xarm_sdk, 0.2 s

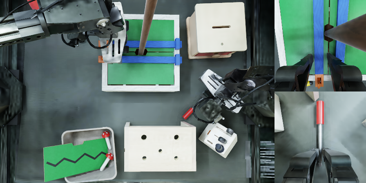R 0 -249 17, -23 22 -95, 70 71 -1, 7. L 157 27 113, -1 -14 -99, -100 0 1, 29. Camera -2 3 701, 3 -3 -100, 0 -100 3
right.set_servo_cartesian([0.1, -248.7, 17.5, -179.7, -18.9, 135.4])
right.set_gripper_position(92)
left.set_servo_cartesian([156.7, 27.0, 112.8, 179.7, -7.9, -90.2])
left.set_gripper_position(384)

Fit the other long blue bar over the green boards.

right.set_servo_cartesian([7.7, -248.0, 48.8, -180.4, -19.5, 135.2])
right.set_gripper_position(0)
left.set_servo_cartesian([159.9, 32.3, 137.1, 179.7, -8.0, -89.9])
left.set_gripper_position(399)
